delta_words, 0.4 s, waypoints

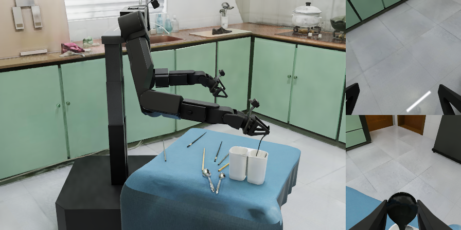R 378 626 1532, 93 34 -9, -10 0 -100, 35. L 304 697 2300, 82 56 10, 2 15 -99, 99. Base. Camera 856, 0 34 94, 100 0 0

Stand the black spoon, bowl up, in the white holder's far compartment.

R left 7 down 42 near 2 tipleft 1 close 3 L right 0 tipaway 0 B500500500
